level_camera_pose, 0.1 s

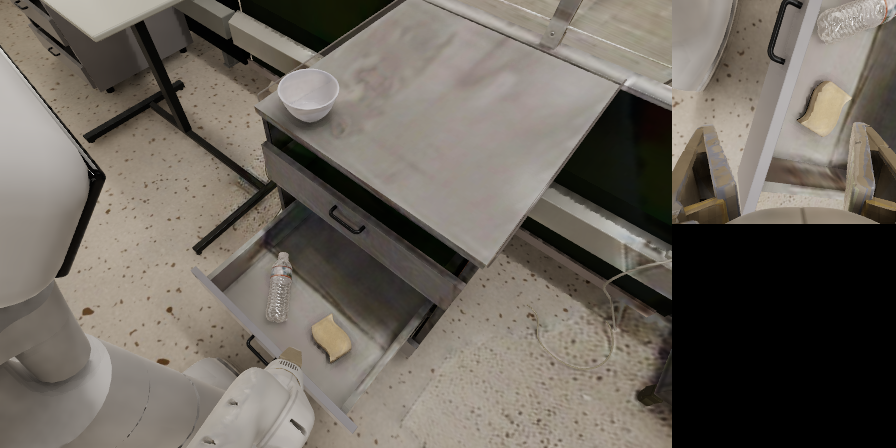R -107 804 129, -7 93 35, 38 -30 88, 100. Camera 577, 0 85 52, 100 0 0
R473701282493593535538470588100

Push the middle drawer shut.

R473703281492594532536472589100
